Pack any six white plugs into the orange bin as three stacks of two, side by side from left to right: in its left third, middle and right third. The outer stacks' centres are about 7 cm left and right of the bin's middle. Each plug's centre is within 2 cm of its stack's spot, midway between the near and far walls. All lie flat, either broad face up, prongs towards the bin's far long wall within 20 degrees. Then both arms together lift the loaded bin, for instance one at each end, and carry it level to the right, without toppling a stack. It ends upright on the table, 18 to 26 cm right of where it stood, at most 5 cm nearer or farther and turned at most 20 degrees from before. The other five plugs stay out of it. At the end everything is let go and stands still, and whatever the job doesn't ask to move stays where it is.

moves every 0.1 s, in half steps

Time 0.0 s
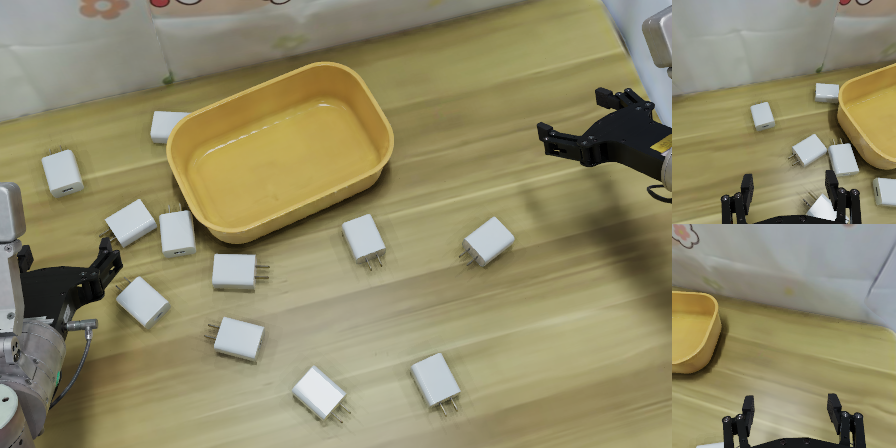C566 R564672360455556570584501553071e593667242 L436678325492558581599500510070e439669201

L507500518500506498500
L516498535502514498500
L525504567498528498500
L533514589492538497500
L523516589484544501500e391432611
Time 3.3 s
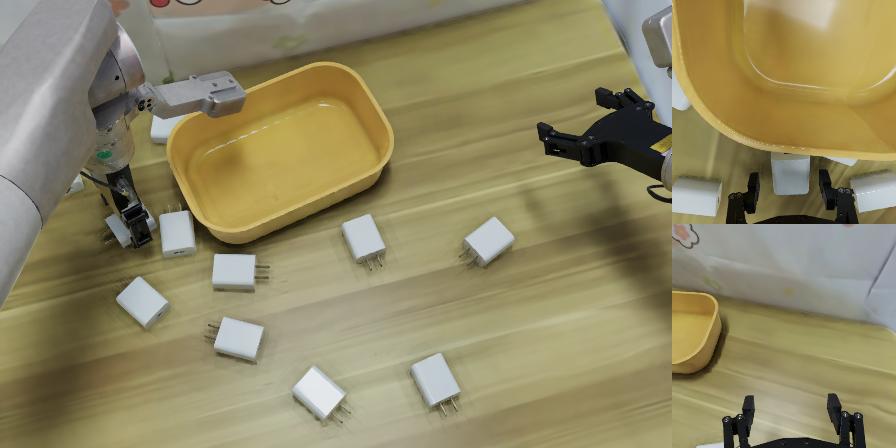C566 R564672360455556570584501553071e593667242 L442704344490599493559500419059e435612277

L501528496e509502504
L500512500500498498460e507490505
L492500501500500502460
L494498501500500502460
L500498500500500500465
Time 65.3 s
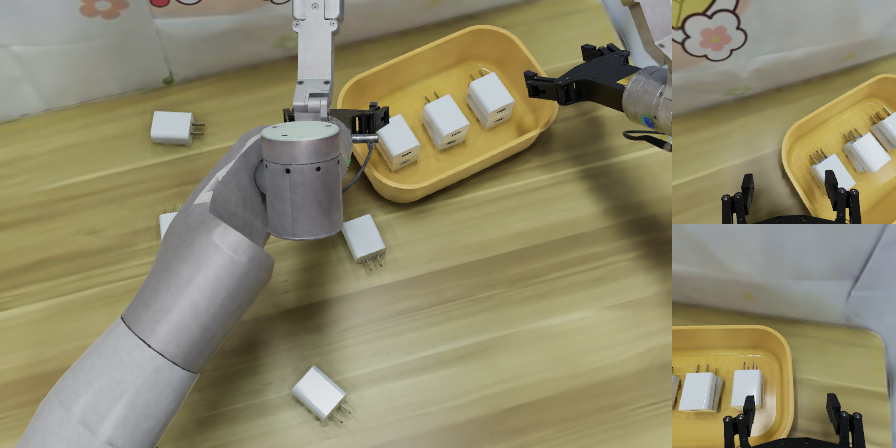C566 R565681381466564568589499545069e616652264 L503682367511572569599489496069e448651262

hold
hold
hold
hold
hold
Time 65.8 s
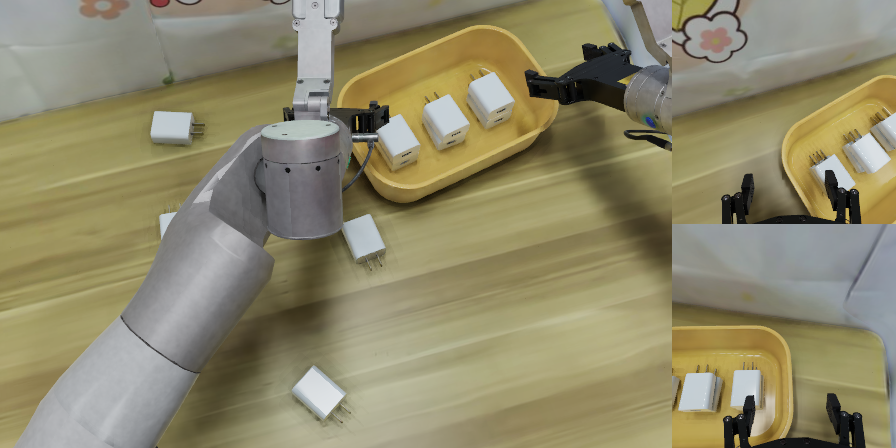C566 R566681381466564569589500545069e616652264 L503681367511572569599489495069e448651262

hold
hold
hold
hold
hold
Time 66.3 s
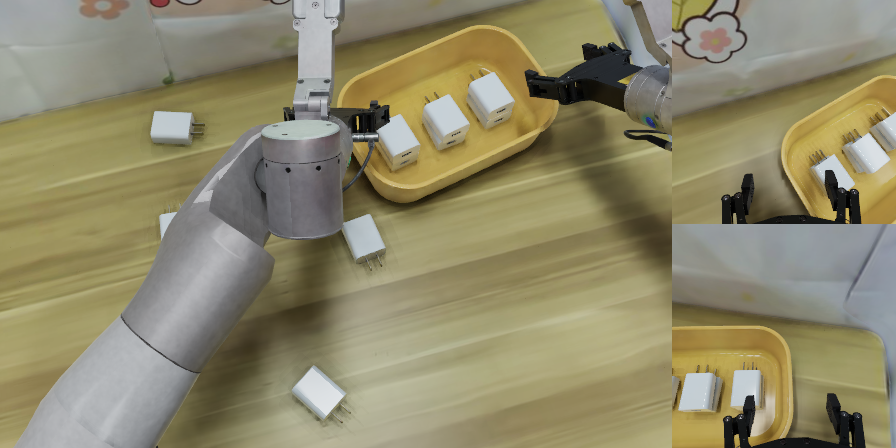C566 R566681381466564569589500545069e616652264 L503681367511572569599489495069e448651262

hold
hold
hold
hold
hold
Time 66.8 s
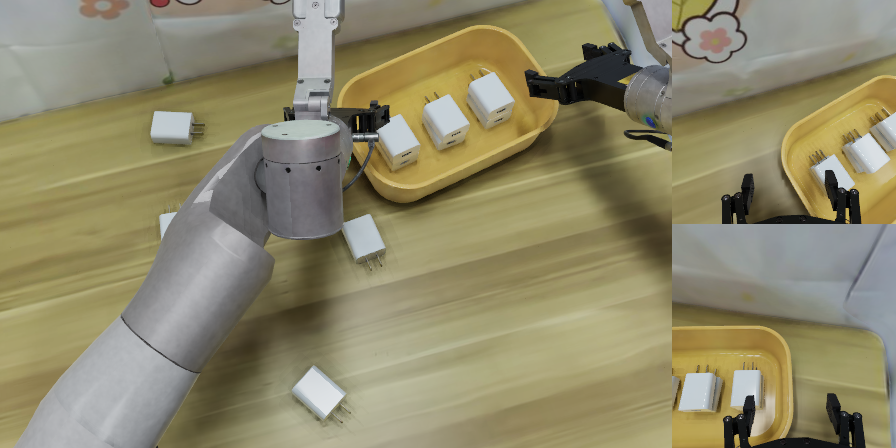C566 R566681381466564569589500545069e616652264 L503681367511572569599489495069e448651262

done
